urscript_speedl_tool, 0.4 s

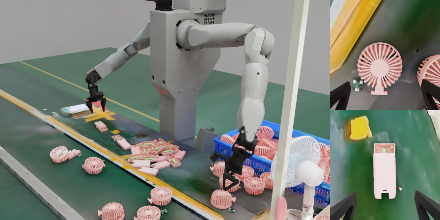R -420 789 2147, 21 89 -40, -87 -1 -50, 73. L 254 798 1319, -32 94 10, 25 -2 97, 89. Base. Head 21 62. Camera 895, 0 34 94, 100 0 0

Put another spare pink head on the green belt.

speedl(in_tool([0.000, 0.000, 0.000, 0.00, 0.00, 0.00]), a=5) # right
rq_move(48) # right
speedl(in_tool([0.004, -0.015, -0.003, 0.04, 0.00, -0.04]), a=5) # left
rq_move(0) # left
set_base([0.000, 0.000, 0.000])
set_head([0.00, 0.00])
